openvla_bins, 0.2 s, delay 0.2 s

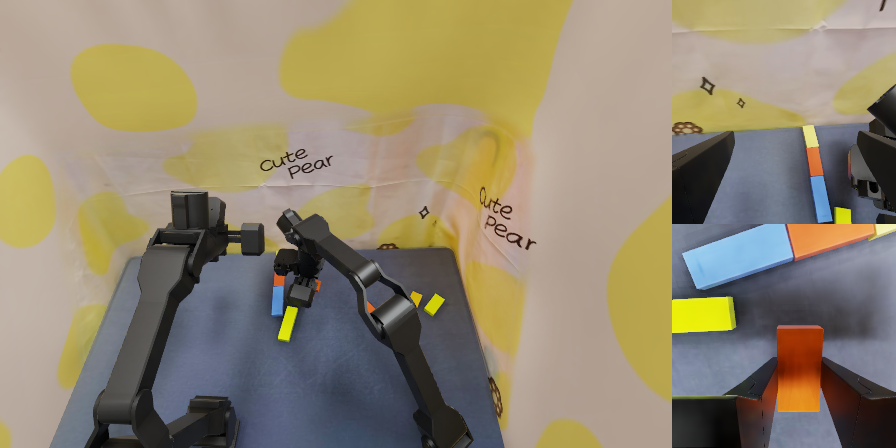R -73 160 921, -9 60 79, 24 -76 61, 23. L -232 16 745, 4 -18 98, 100 2 -3, 86. Camera 877, -1 -63 -78

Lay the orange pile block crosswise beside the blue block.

121 137 138 128 118 116 47 128 128 128 128 128 128 254
